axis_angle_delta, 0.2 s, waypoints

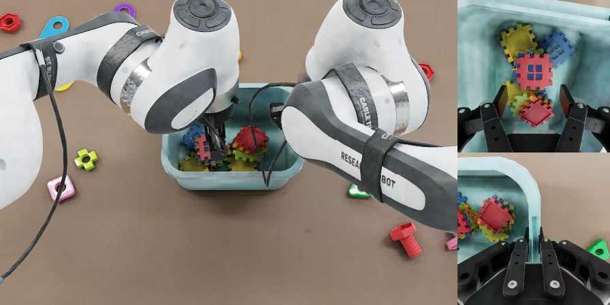R 507 -110 100, -1 12 -99, 6 -99 -12, 14. L 493 40 88, -3 -2 -100, 98 19 -3, 70. Camera 150 0 856, 38 2 -93, 6 -100 1

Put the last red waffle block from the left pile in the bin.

right position: 0.0 0.0 0.0; gripper: 0.0
left position: 0.2 1.2 4.3; rotation: 0.71 -0.66 -0.24 2.1; gripper: 7.0
